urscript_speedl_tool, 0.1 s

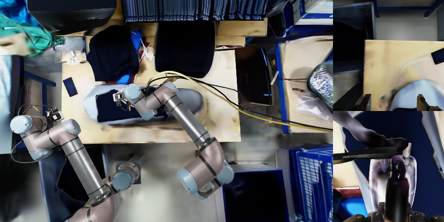R -212 1319 187, -19 98 6, -32 0 -95, 31. L -586 1191 13, 0 100 1, -2 -1 100, 70. Camera 1543, 0 100 7, 100 0 0

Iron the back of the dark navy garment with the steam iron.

speedl(in_tool([-0.056, 0.022, 0.013, 0.00, 0.00, 0.00]), a=5) # right
rq_move(255) # right
speedl(in_tool([0.000, 0.000, 0.000, 0.00, 0.00, 0.00]), a=5) # left
rq_move(50) # left
